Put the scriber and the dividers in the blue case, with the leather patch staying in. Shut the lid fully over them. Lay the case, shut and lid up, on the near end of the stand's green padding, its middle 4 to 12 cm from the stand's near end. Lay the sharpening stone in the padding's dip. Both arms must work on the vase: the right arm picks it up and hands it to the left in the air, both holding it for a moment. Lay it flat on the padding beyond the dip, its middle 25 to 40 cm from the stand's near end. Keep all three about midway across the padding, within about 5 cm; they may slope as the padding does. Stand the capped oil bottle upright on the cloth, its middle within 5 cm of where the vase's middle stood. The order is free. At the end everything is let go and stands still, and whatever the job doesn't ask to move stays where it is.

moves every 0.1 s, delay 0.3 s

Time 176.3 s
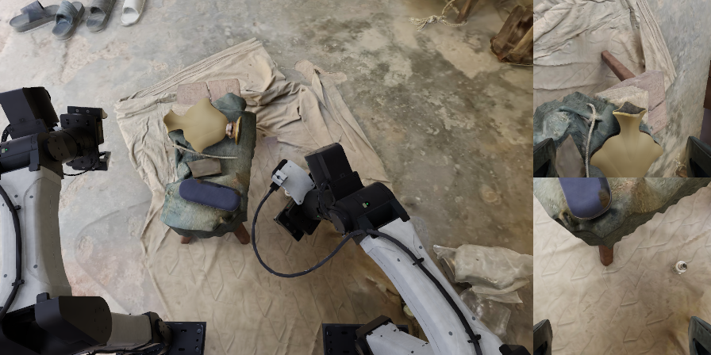C566 R512659303455585528559504581086 L411646341499576565506435576082

R503489503505501500500
R503489503505501500500
R503489503505501500500
R503489503505501500500
R503489503505501500500
R503490503505501500500
R503491502505501500500
R502493502504501500500
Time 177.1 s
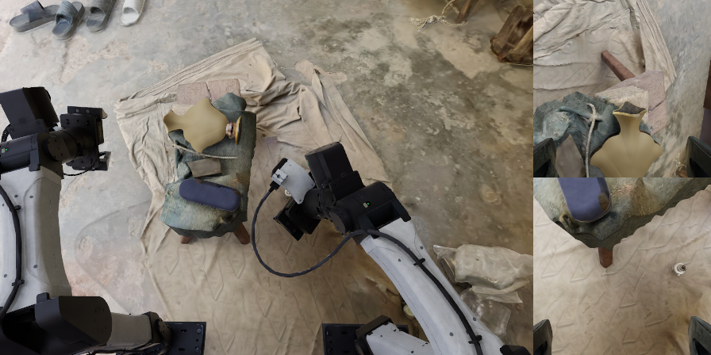C566 R512658304455584529559504581086 L411646341499576565506435576082

R501494502503501500500
R501495502
R501495502
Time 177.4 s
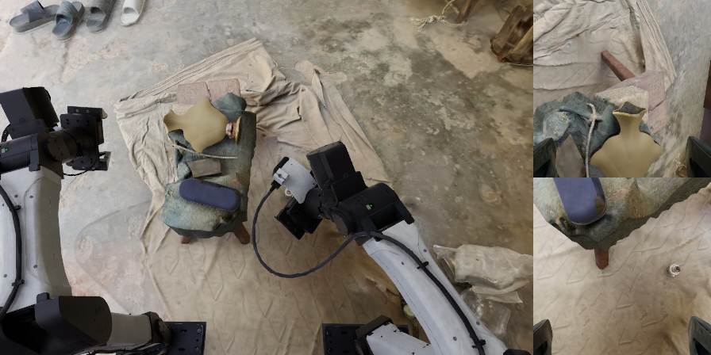C566 R512656304456584531559502581086 L411646341499576565506435576082

done
